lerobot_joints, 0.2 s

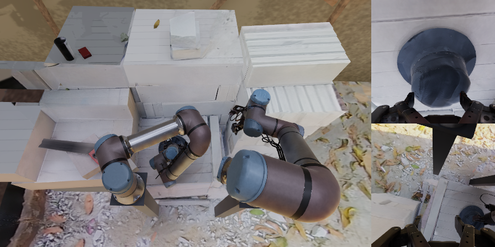R joints 72 -109 146 -127 -90 -33, 301 -267 578, 0 0 -100, -27 96 0, 66. L joints 29 6 118 -232 -61 -56, 408 119 118, 55 1 -83, -1 100 0, 87. Camera -199 48 1537, 49 -1 -87, 2 -100 2
{"right_j1.pos": 71.8, "right_j2.pos": -108.7, "right_j3.pos": 146.1, "right_j4.pos": -126.8, "right_j5.pos": -90.0, "right_j6.pos": -33.1, "right_grip.pos": 75, "left_j1.pos": 29.4, "left_j2.pos": 6.0, "left_j3.pos": 118.2, "left_j4.pos": -231.6, "left_j5.pos": -61.3, "left_j6.pos": -55.8, "left_grip.pos": 99}

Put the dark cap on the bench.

{"right_j1.pos": 71.8, "right_j2.pos": -108.7, "right_j3.pos": 146.1, "right_j4.pos": -126.8, "right_j5.pos": -90.0, "right_j6.pos": -33.1, "right_grip.pos": 76, "left_j1.pos": 27.8, "left_j2.pos": 3.7, "left_j3.pos": 122.3, "left_j4.pos": -232.6, "left_j5.pos": -60.9, "left_j6.pos": -57.5, "left_grip.pos": 100}
